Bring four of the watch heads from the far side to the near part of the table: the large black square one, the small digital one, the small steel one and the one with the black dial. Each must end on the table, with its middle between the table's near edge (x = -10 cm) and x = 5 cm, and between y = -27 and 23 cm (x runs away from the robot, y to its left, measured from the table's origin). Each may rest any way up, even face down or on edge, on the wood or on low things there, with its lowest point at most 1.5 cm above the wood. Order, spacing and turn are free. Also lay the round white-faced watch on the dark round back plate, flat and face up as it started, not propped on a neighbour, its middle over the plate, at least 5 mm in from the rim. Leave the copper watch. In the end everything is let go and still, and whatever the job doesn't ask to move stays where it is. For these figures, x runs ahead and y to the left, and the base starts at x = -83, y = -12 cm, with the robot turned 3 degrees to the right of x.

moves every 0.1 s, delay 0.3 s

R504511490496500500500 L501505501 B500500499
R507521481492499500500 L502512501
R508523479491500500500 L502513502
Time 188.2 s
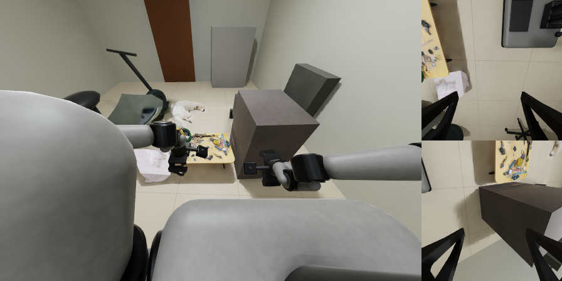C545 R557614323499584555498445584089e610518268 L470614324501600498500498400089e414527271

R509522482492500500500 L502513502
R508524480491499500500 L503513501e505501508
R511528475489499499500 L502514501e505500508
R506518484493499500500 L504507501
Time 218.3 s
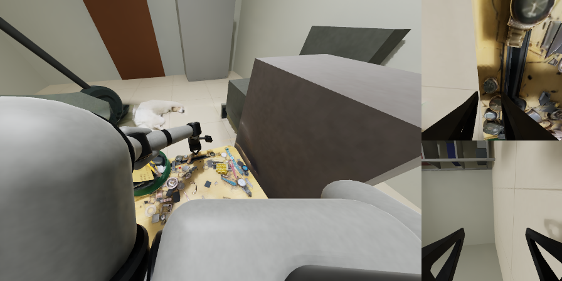C545 R628687169501510401501599510089e590601230 L475651371499600500529500404032e447559300

L501500500
hold
hold
L501502500
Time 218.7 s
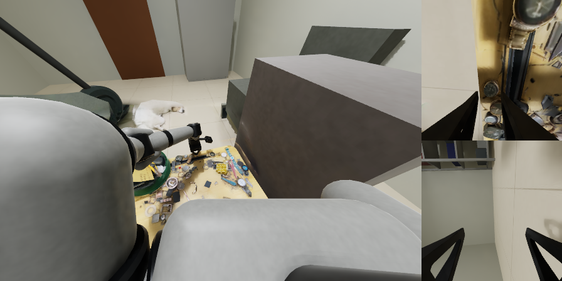C545 R628687169501510401501599510089e590601230 L475653371499600499529500404032e449560300

L501504500
L501505500
L501504499
L501504500
L501504500
L501505499
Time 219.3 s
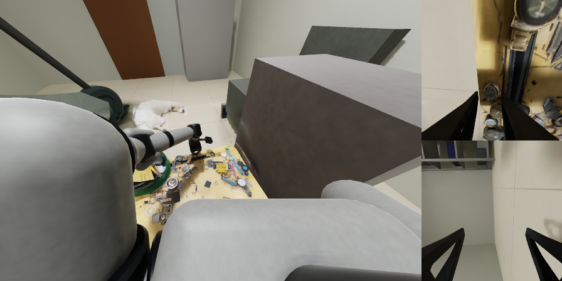C545 R628687169501510401501599510089e590601230 L475654371499600499529500404032e449561300

L501504499
L500502500500500500495
L500500501500500500495
L500499500500500500490
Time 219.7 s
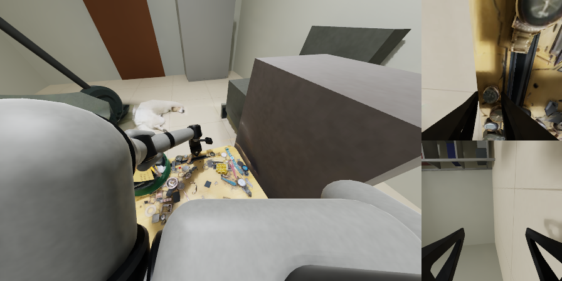C545 R628687169501510401501599510089e590601230 L476656371499600500529500404032e450562300

L501499500500500500490
L500499500500500500490
L500500500500500500490
L500500500500500500495
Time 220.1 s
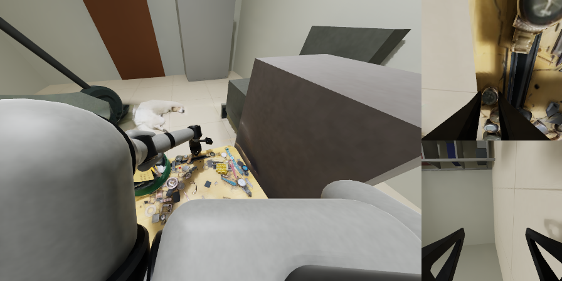C545 R628687169501510401501599510089e590601230 L475656371499600500529500404022e450562300

L501499500500500500495
L501497500500500500495
L500496499500500500505
L500494499
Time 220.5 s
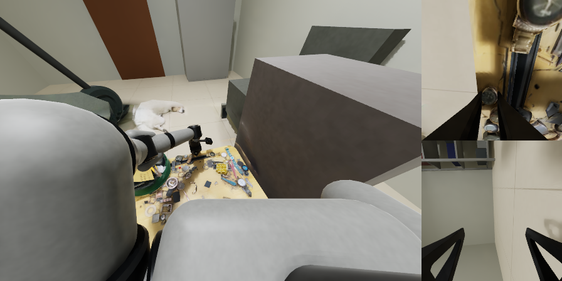C545 R628687169501510401501599510089e590601230 L475656371499600500529500404021e450562300

L500495499
L496496498
L497494498
L498494498
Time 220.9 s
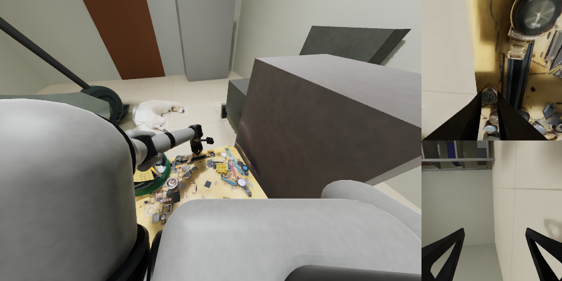C545 R628687169501510401501599510089e590601230 L477655371501600500528500404021e450562300

L498494498
L498495496
L499495495
L498495495
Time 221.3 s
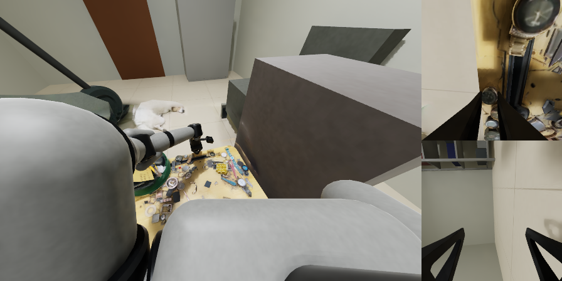C545 R628687169501510401501599510089e590601230 L477653372500600501528501404021e449561300

L498495495
L498495494
L498496494
L498496494
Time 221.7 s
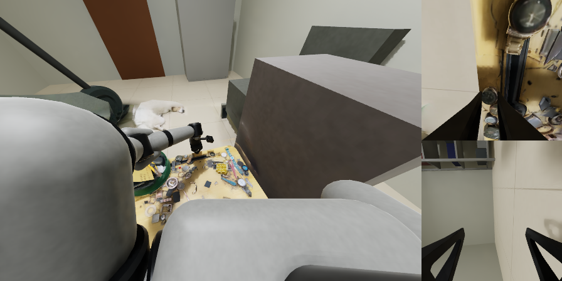C545 R628687169501510401501599510089e590601230 L477651371500600501528501404021e448560300

L498496494
L498498495
L498499496
L498500496
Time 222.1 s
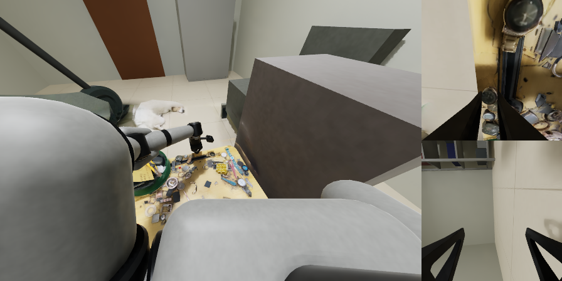C545 R628687169501510401501599510089e590601230 L477650370500600501528501404021e446559300

L498500497
L498500497
L498500497
L499499498
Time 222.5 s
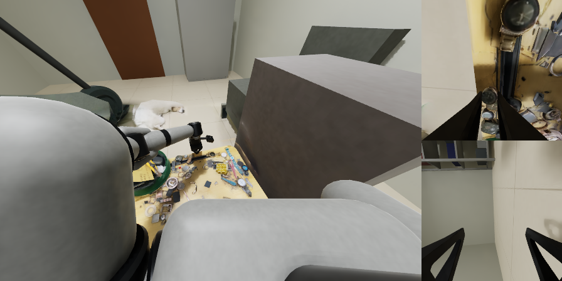C545 R628687169501510401501599510089e590601230 L477649369500600501528501404021e446558299

hold
hold
hold
hold
L501494486500502500500
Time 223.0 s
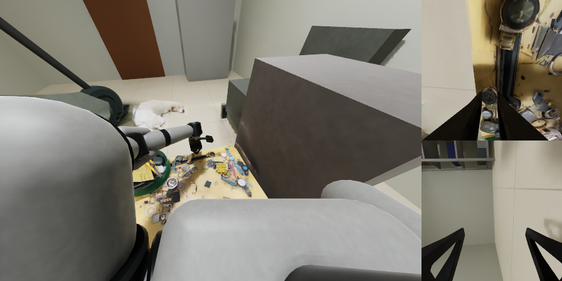C545 R628687169501510401501599510089e590601230 L477649369500600500529500404021e445558299

L503489472500504500500
L499491479501503501500
L495493480502504501500
L498494473502506501500
L501496466501508501500
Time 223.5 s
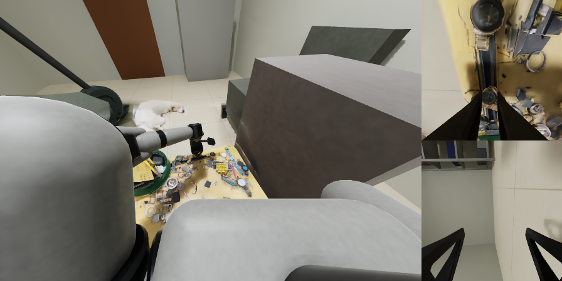C545 R628687169501510401501599510089e590601230 L479647361501600498524498403021e441556297

L498497479501505501500
L498497481501504500500
L500497475502506500500
L502499466501508500500
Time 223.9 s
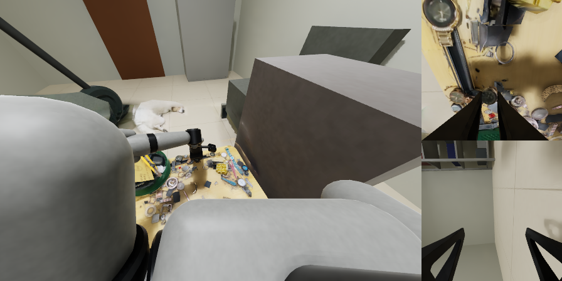C545 R628687169501510401501599510089e590601230 L480646349500600498515498401021e434553292

L500500476501505501500
L499500478501505501500
L502499473502507500500
L503500467502508500500
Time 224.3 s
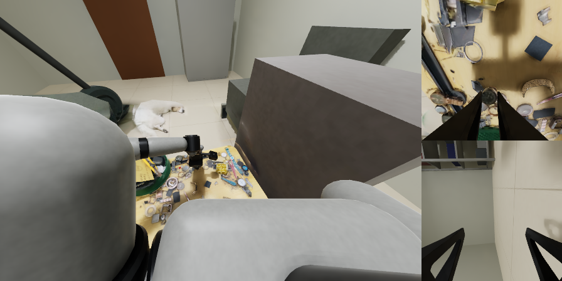C545 R628687169501510401501599510089e590601230 L481645337500600498506498400021e429551288

L500499480502506500500
L500499481502506500500
L501498476503507500500
L504499468502509500500
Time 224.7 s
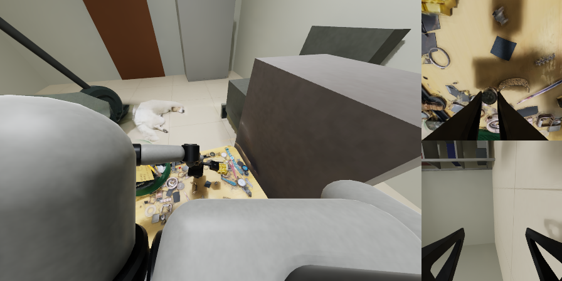C545 R628687169501510401501599510089e590601230 L483645324500600497497497400021e425548284

L502499480502506500500
L502499482503506500500
L503500478504507500500
L503503469501508500500
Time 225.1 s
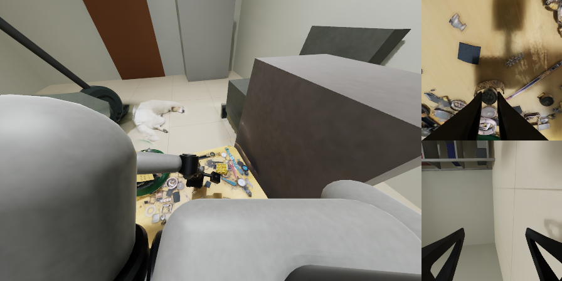C545 R628687169501510401501599510089e590601230 L483645311500600496488496401021e423546281

L502502481502505500500
L502508492503503500500
L502514496502502499500
L501516496
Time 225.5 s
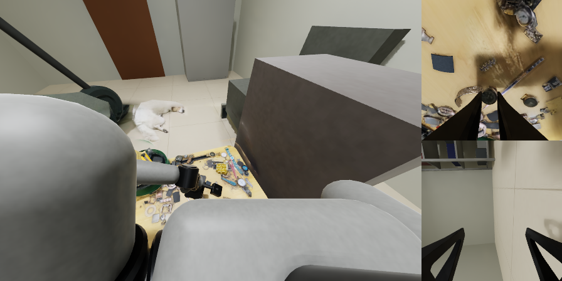C545 R628687169501510401501599510089e590601230 L484646301500600498478498402021e422546279

L503513496
L505510498502502499500
L504507500502502499500
L503506501
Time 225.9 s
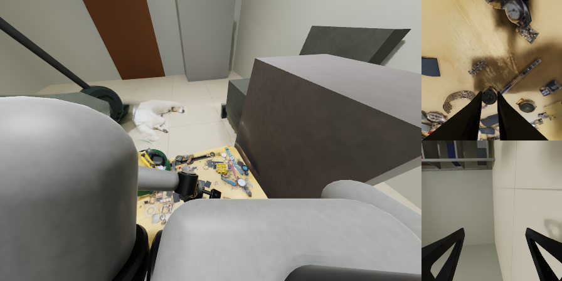C545 R628687169501510401501599510089e590601230 L483650298499600498478498402021e422548278

L503506504
L504507504
L504506504
L504505504
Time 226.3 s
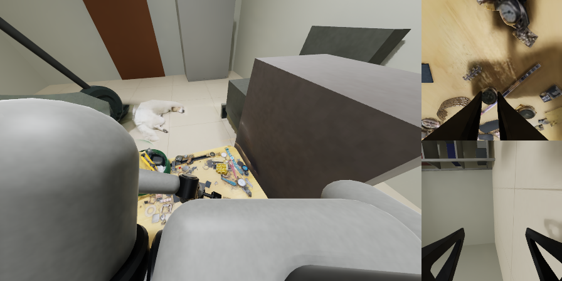C545 R628687169501510401501599510089e590601230 L483653296499600498477498403021e422550278

L504506504
L504504505
L504502505502501499516
L504500506502501499516
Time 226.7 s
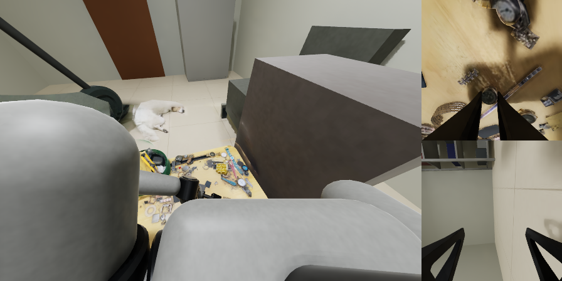C545 R628687169501510401501599510089e590601230 L483655296498600498477498403021e423551279

L503500506502501499511
L503500506
L503500506
L503500504
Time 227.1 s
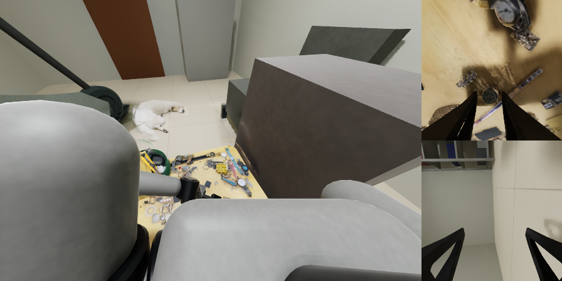C545 R628687169501510401501599510089e590601230 L484656295498600498477497403035e423552279

L502500502
hold
hold
hold
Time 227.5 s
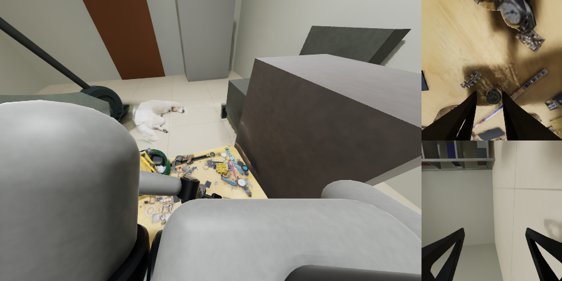C545 R628687169501510401501599510089e590601230 L484656297499600499476499403036e423552279

hold
L500492500
L500484500
L499473501500498500500
L493468505499496501500
L487477515498494502500
L484488527499492502500
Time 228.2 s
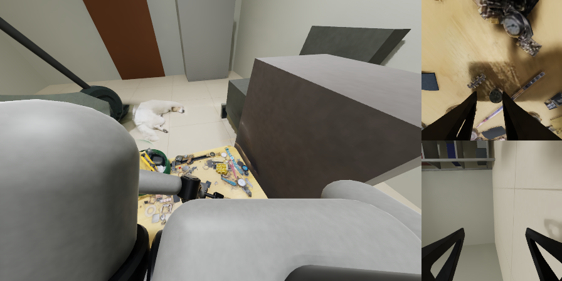C545 R628687169501510401501599510089e590601230 L487652298502600501475501403036e423551279

L484494530499492501500
L484498525497493501500
L484500527498493501500
L485500530498493501500
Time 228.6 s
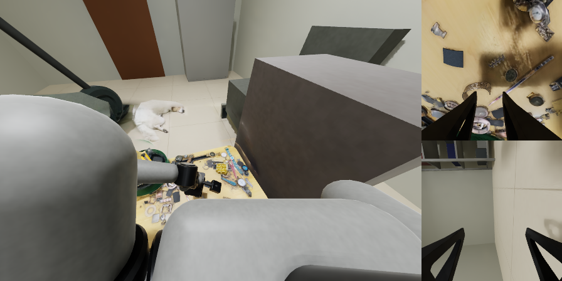C545 R628687169501510401501599510089e590601230 L483644307501600502483502402036e421545278

L487501529498493500500
L488501528498493500500
L489500528498493499500
L489501528497493499500
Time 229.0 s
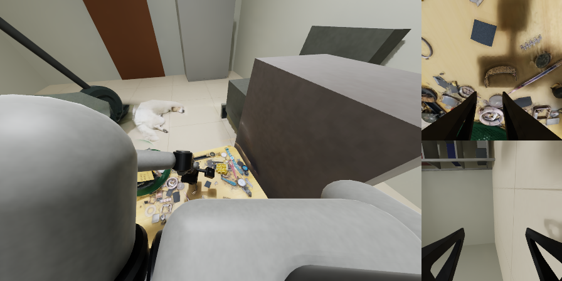C545 R628687169501510401501599510089e590601230 L476644320499600502493502400036e421544279

L489502528497492500500
L491502527498493500500
L492501527498493499500
L491501528497493499500
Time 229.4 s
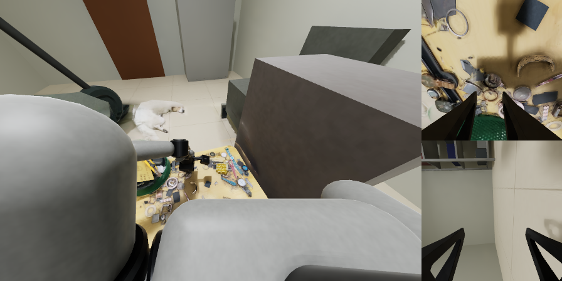C545 R628687169501510401501599510089e590601230 L470643335498600503503503400036e423545282

L490502529497493499500
L492502529498493499500
L493502527499494499500
L495502522498495499500
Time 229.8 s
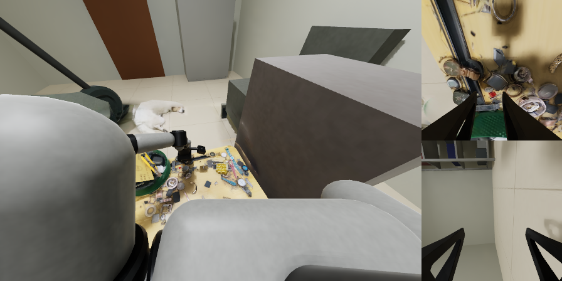C545 R628687169501510401501599510089e590601230 L465644349498600502514502401036e426547286

L497502512498497499500
L499504509
L498507508498499500500
L497507508
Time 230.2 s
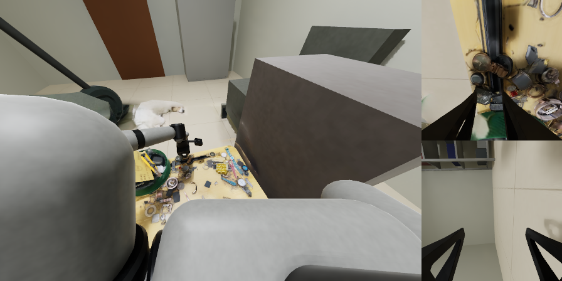C545 R628687169501510401501599510089e590601230 L461644360499600501522502403036e430550291

L500505506
L501504505
L500502502
L501503499
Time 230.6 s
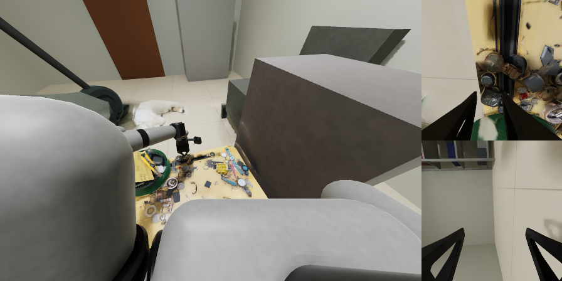C545 R628687169501510401501599510089e590601230 L459646364498600501524501403036e433552293

L501505498
L501506497
L501505498
L501505499
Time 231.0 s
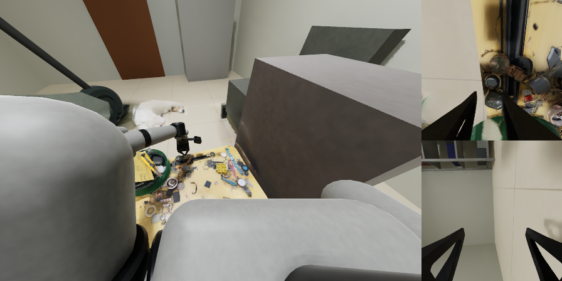C545 R628687169501510401501599510089e590601230 L459648366499600501523501403036e435553294

L501503499
L501501498
hold
hold
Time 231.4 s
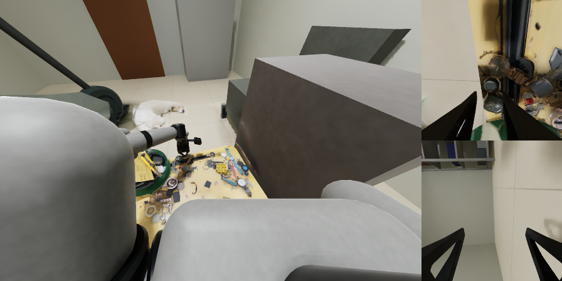C545 R628687169501510401501599510089e590601230 L459650366499600500523500403036e435555294

hold
L501502499
L501504499
L501505499
L501505500
L501505501
L501505500
